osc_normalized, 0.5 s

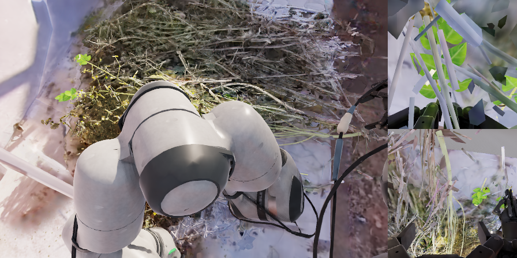R 508 -359 251, -7 56 -82, -99 -12 0, 89. L 275 -237 29, -2 -40 -91, 99 14 -8, 8. Camera 65 -4 915, 42 19 -89, 22 -97 -11

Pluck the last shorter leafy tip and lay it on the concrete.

[0.000, 0.000, 0.000, 0.000, 0.000, 0.000, -1.00, 0.000, 0.001, 0.253, 0.000, 0.000, 0.000, 0.53]
